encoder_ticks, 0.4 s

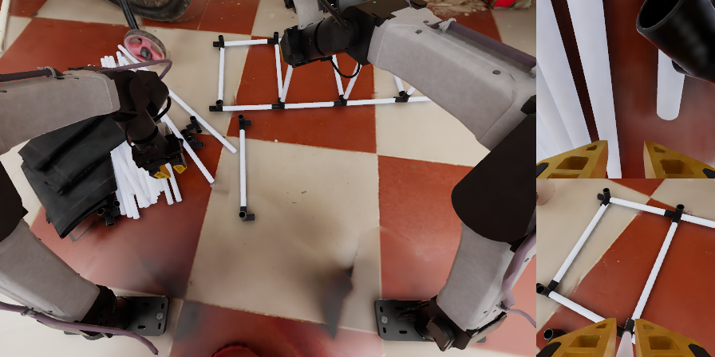R joints 25 124 111 -29 -6 2, 536 -41 189, 64 41 -65, 47 -88 -10, 10. L joints -9 114 77 -63 7 -32, 314 245 29, -18 -8 -98, 41 -91 0, 21. Camera 71 -4 558, 39 2 -92, 1 -100 -2
2334,3456,3315,1720,1985,2068,10,1950,3341,2928,1328,2124,1686,21

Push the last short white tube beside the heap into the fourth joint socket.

2338,3500,3301,1704,1984,2067,0,1956,3363,2904,1349,2122,1693,17
